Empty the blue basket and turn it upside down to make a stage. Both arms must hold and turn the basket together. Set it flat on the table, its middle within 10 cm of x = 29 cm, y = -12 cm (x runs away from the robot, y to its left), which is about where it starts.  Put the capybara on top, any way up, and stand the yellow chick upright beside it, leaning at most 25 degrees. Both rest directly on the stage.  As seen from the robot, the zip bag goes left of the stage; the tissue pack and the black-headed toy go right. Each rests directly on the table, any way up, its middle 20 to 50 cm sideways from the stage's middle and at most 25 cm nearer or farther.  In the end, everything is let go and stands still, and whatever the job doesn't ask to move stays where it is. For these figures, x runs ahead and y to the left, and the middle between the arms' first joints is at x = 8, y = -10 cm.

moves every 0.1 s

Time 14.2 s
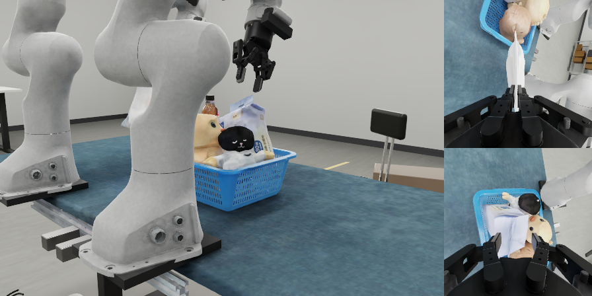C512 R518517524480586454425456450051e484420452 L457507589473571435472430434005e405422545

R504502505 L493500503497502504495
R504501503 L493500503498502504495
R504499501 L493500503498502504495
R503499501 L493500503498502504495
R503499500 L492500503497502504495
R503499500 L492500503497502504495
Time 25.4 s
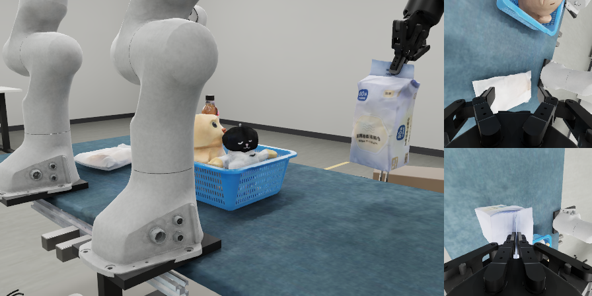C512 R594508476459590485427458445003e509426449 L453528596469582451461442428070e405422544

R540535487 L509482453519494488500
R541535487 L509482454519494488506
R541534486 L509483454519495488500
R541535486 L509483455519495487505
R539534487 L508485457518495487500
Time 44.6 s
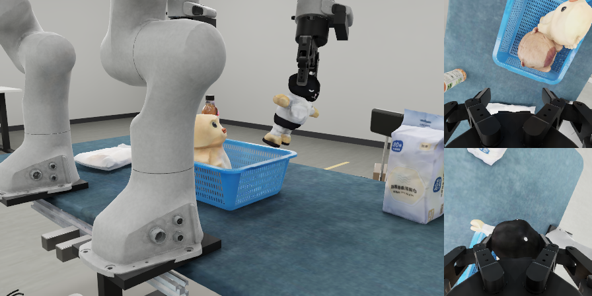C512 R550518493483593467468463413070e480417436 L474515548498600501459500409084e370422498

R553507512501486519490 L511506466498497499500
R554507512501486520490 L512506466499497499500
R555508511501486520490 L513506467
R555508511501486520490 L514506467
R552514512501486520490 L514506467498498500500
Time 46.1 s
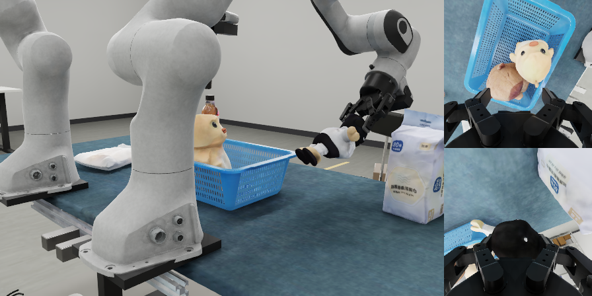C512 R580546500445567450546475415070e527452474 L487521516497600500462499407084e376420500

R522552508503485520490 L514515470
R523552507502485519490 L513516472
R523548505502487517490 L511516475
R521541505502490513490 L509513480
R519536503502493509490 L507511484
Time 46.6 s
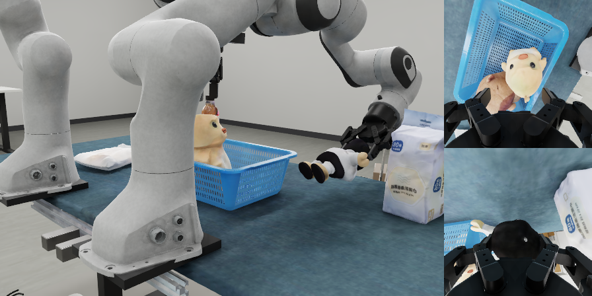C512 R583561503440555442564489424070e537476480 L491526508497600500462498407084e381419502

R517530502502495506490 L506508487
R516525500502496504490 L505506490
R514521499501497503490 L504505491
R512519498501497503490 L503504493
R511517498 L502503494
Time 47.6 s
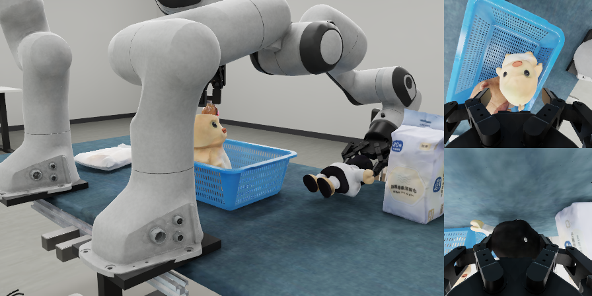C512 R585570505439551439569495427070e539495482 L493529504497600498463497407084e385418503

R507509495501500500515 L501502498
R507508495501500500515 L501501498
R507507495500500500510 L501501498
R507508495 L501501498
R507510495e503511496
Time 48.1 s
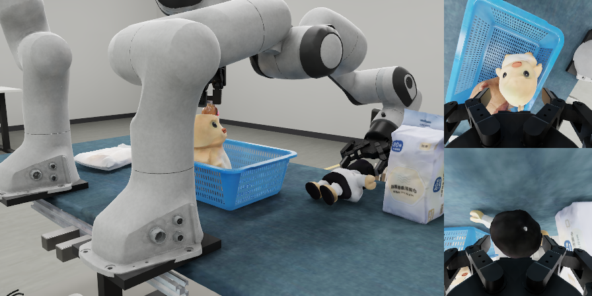C512 R586570505439550439569495427085e539497482 L493529504497600498463497407084e385418504

R507511495e503508496
R507511494e503506496
R507510494e503504496
R507509494e503502496
R507509494e503502496
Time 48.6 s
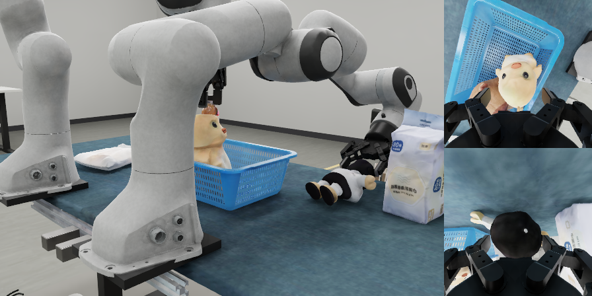C512 R586570505439550439569495427085e539499482 L493529503497600499463498407084e385418504

R506509494e503502496
R506509494e503501496 L499500502
R506509494e503501496 L499500502
R506509494e503501496 L499500502
R506509494e503501496
R506509494e503501496
R506509494e503501496
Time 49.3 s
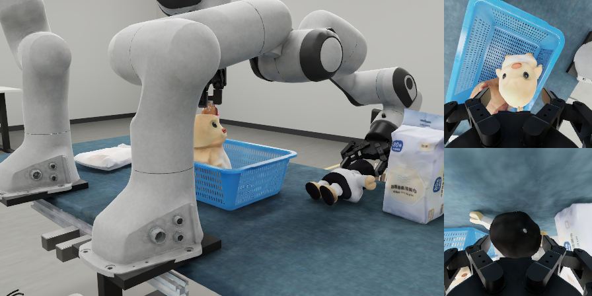C512 R586571504439550439569495428085e539499482 L493529504497600499464498407084e385418504

R506509495e503501496
R505507497e502499497
R503505499e502497498
R502502501e501494499
Re501492499
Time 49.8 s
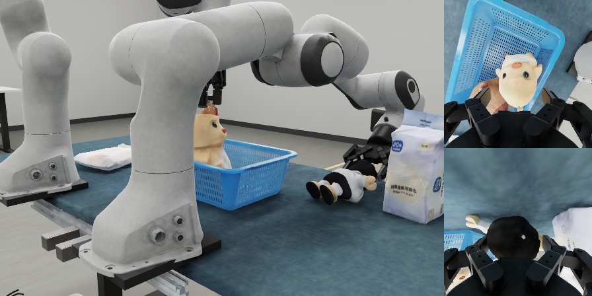C512 R587572503439550439568495427085e540501481 L493529504497600499464498407084e385418504

Re501492499
Re501491499
Re501490499
Re501490499
Re501490499
R500496500501500499500e500473500 L499503500500499499500
R500492500502500498500e500460499 L499507501
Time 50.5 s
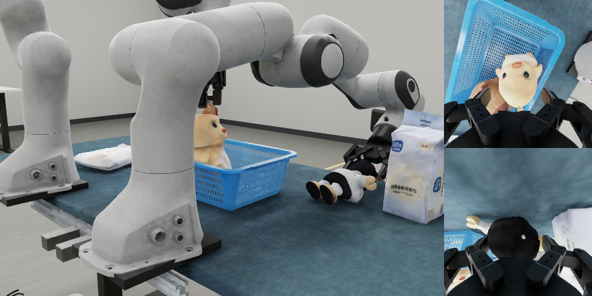C512 R587573503439551439569495427085e540500481 L493530504497600499464498407084e385418504

R500481500505500495500e497430497 L498516501500499498500
R499469500507499492500e493408493 L497523500500499497500
R495455498508501490500 L497529499
R489445496509502489500 L497532497
R482447493507506489500 L498528496
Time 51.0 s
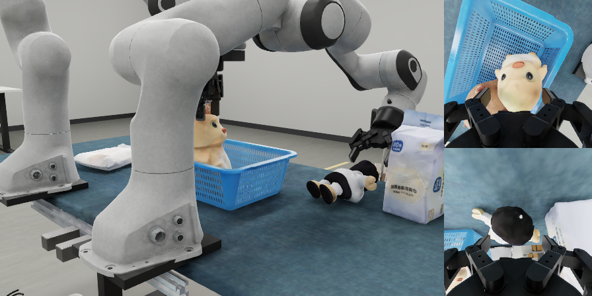C512 R592563506446563444569495428085e538480480 L492538505500600499463499407084e387418505

R476453491505510489500 L500523496
R471465489502514490500 L502515498
R468474490501518491500 L503509499
R467481490500521491493 L503505499
R468483491500522491493 L503502500
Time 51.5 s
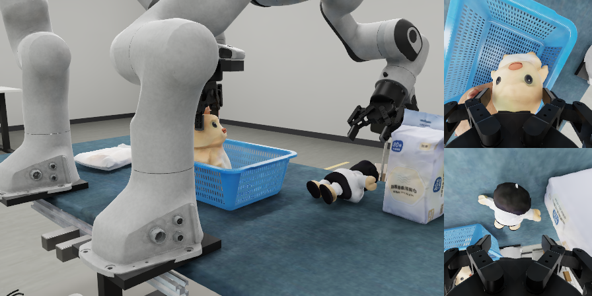C512 R588550505447571454557489419080e533458474 L491542504500600499463499407084e390418507

R470482491499523491493 L503501500
R471481491499523491500 L503501500
R472480492499523490500 L503501500501498499460
R472480492499523490500 L502501500501498499460
R471480492499523490495 L502501500501498500460
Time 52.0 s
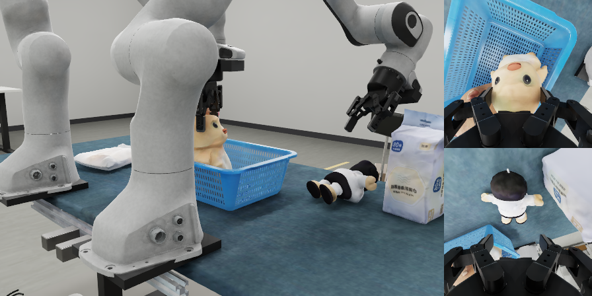C512 R583543504446576465535482408075e527446468 L492542504501600499464499407073e390418507

R471481492500523490495 L501501501501498500460
R471481492500523490494 L501501502500498500460
R471481492500524490500 L501501502500499500460
R470481492500524491500 L501495502
R470482492500524491500 L501488502
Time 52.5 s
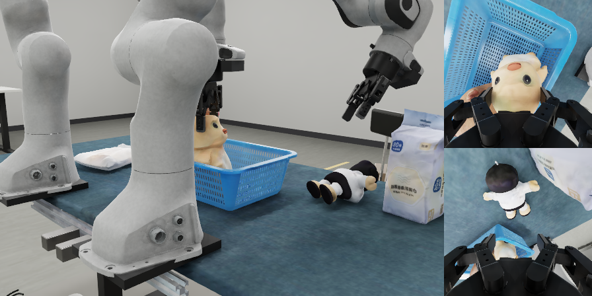C512 R579535503448582476511479403069e518436462 L492542503501600499464500407073e390418507

R471484492500523491495 L501473502
R472485492499522491495 L501458502
R474489493500518493500 L499455501
R474490494500517493500 L498448499
R475491495500518493500 L496445496
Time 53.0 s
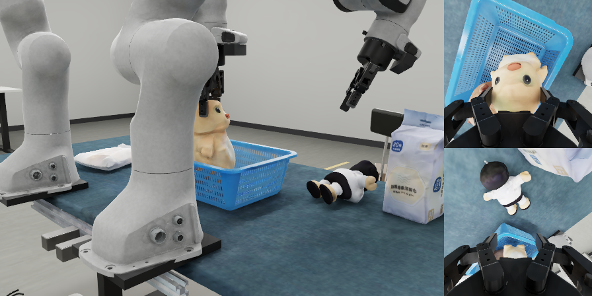C512 R575529502453587484490477403064e510428456 L493532505501600501465502406073e384418504

R476492495500517494500 L495447495
R477493495501516495500 L495450494
R478495495501514496500 L494456494
R480497496501512496500 L494463494497501501490
R481499496501511497500 L494469493497501501490
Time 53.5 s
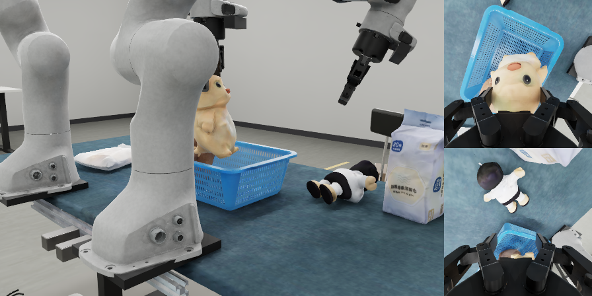C512 R572525501456589489478477405064e504425452 L493518506502600502466503406073e377420501

R482500497501510497500 L494473493497501502490
R483501497501509498500 L494477493496502502490
R484502497501508498500 L494479493496502502490
R484502498502508499500 L494481493496502502490
R485502498502508499500 L494481493497502501490
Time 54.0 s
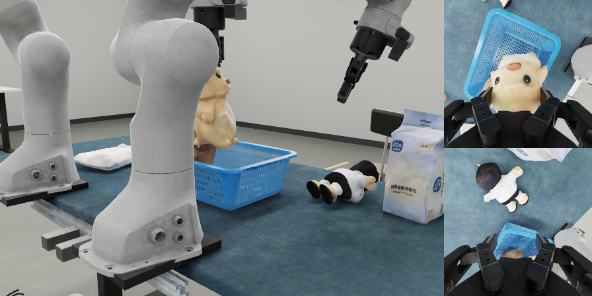C512 R571524501457590490474478406064e502423450 L493513506502600502466503406073e376420500

R485502498502508499500 L494481492497502501490
R485502497501508499500 L494482492497502501490
R485503497501507499500 L494484492497502502490
R486503498501506499500 L494487493497501502490
R486504498501506499500 L494489493497501502490
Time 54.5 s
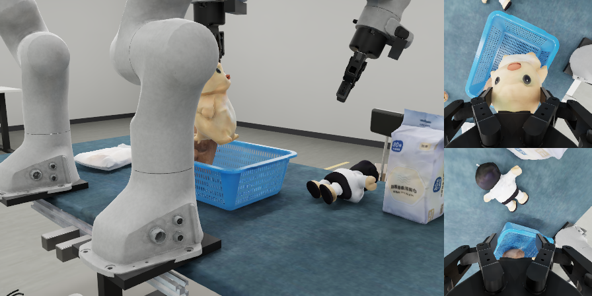C512 R571524501458590491472478407064e502423450 L493510505502600502466503406073e375420500

R487504498501506499500 L494490494497501502490
R487504497502506499500 L494491494497501502490
R487504497502506499500 L494490494497501501490
R486503497502506499500 L494490494497501501490
R486503497501505500500 L494490494497501501490
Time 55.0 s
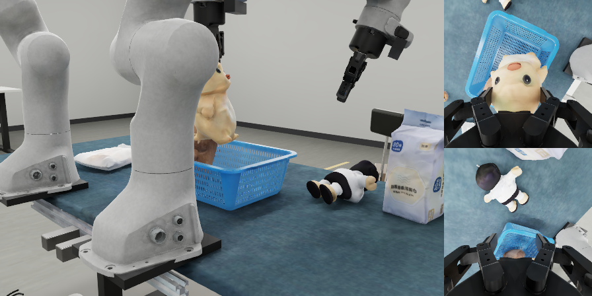C512 R571524501458590491472478407064e501423450 L493510506502600502466503406073e375420500

R486503498501505500500 L494491493497501501490
R486504498501505500500 L494491493497501502490
R486504498501505500500 L495492494497502501490
R487504497501506500500 L496493495497502501490
R487504497501506500500 L496494495497502501490
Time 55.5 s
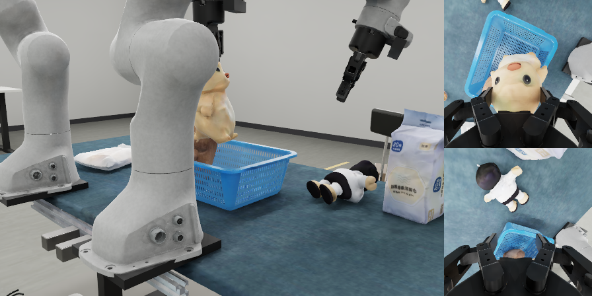C512 R571524501458590491472478407064e501423450 L493509505502600502466502406073e374420499

R487504497501506500500 L496494495498501501490
R487504497501505500500 L496494495
R487504497501505500500 L496494495
R487504497501504500500 L496494495
R488504498501504500500 L496494495
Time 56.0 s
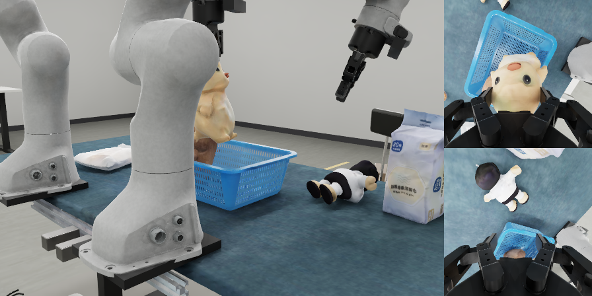C512 R570524501458591492470478407064e501423449 L492509505501600501466501406073e374420499

R488504498501504500500 L497495496
R489504498501504500500 L498496497
R489505498501504500500 L499498499
R489505498501504500500
R489505498501504500500
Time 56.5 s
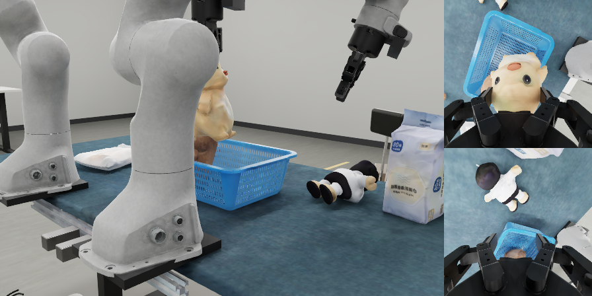C512 R570523501459591492470479407064e500422449 L492508504501600500465501406073e373421499

R489505498501504501500
R489504497501503501500
R488504497501504501500 L504500503
R488504497501504501500 L507500505
R486505497501505501500 L517500513
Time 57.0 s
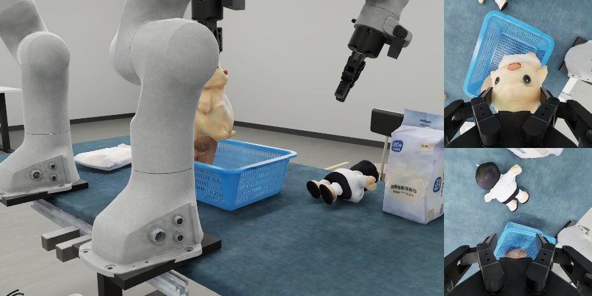C512 R570524501458591493469479407064e500422449 L492507504501600500465500406073e374421499

R484505497501506501500 L526500519
R481505497500507501500 L536501527
R480505497500508501500 L543502532
R478505497500509500500 L547503534
R476505497501510500500 L550504533
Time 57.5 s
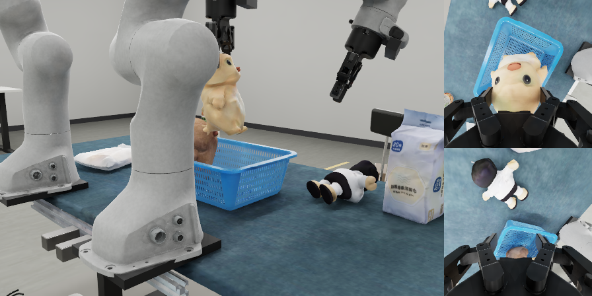C512 R568524501457590495465478409064e499422448 L501506513500600499466499406073e383419504

R473505497501511501500 L550504533
R471505496501512501500 L549504532
R471505496501512501500 L540505534501503499490
R470505496500513501500 L532505537502505499490
R470505496500513501500 L519505542503507498490
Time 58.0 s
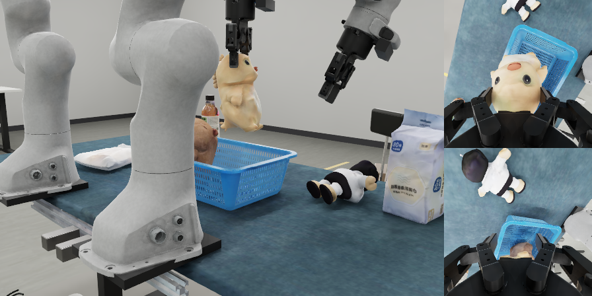C512 R562524501456590499455477413064e495420445 L512506525499600499463499407073e395417513

R470506496500513501500 L509505545504508498490
R470506496501513501500 L502505547504509498490
R469506496501513501500 L498505548505510497490
R469506496501513501500 L495506549506510497490
R469506496500513501500 L493507550507510497490
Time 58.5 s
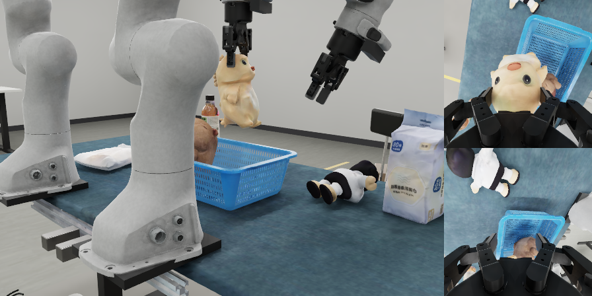C512 R555524500455589505445477420064e490418441 L511506542500600500454500411073e396417515

R469506496500513501500 L491507550507510497490
R469506496500513501500 L489506550507510497490
R469506496501513501500 L488505550507510497490
R469506496501513501500 L488505550508509497490
R469506496500513501500 L488505549508509497490
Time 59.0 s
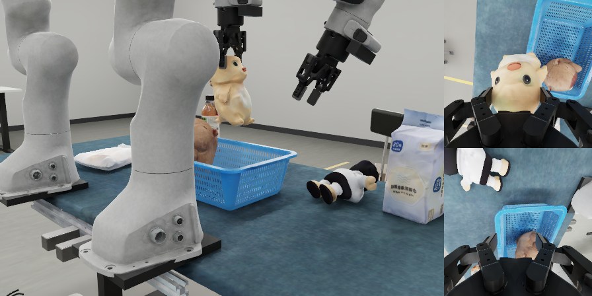C512 R548525500455589510436476427064e484417437 L506507559502600503444504417073e395417517

R470506496500513501500 L488505549508510498490
R470506497500513501500 L488505549508510498490
R469506497500513501500 L488505549508510498490
R469507497500513501500 L489507548507510498490
R469507497500513501500 L489509546507510498490
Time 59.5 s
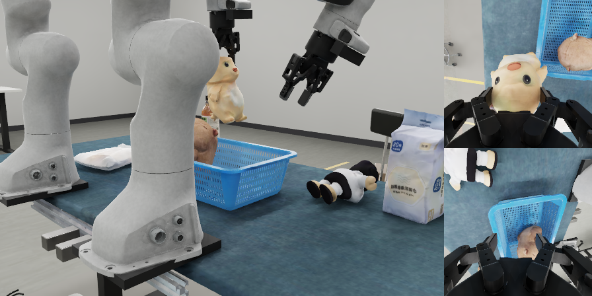C512 R541525500455588515428474435064e478417433 L501508576503600508435508424073e394417519

R469507497500513501500 L492518538506508498490
R470507496500513501500 L495526531506506498490
R470507496500513501500 L499538521505504499490
R470507496500513501500 L501547514504503499490
R471507496500513501500 L503552511504503499490
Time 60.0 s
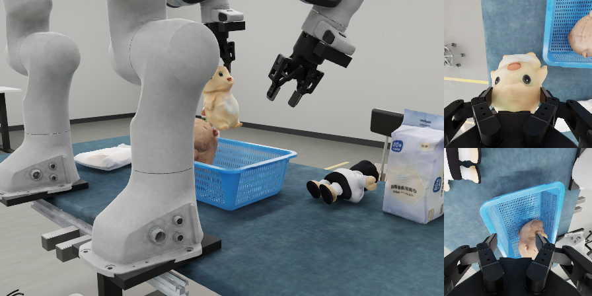C512 R535525500456587520421473445064e472417429 L498517584505599510432511428073e396417521

R473507495500512501500 L503554510503502499490
R475507495500511500500 L503552510503501499490
R478507495500510500500 L504547510503501499490
R481507496500508500500 L504539509503500499490
R484507496500507500500 L505532507503499498490
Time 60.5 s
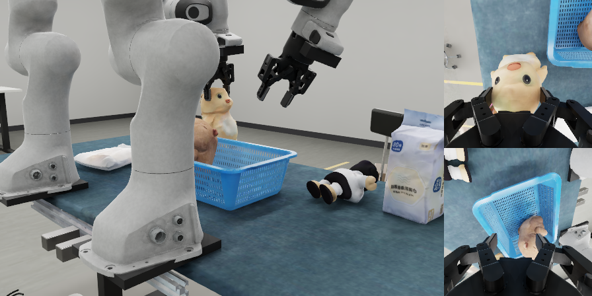C512 R530525499457587524417473451064e467417425 L497533586504599510430510429073e401418528

R486508496500506501500 L505527506503499498490
R487508496500506501500 L505523505503499498490
R488508497500505501500 L505520505503499498490
R488508497500505500500 L505518504503499498490
R489508497500505500500 L505516504503499498490
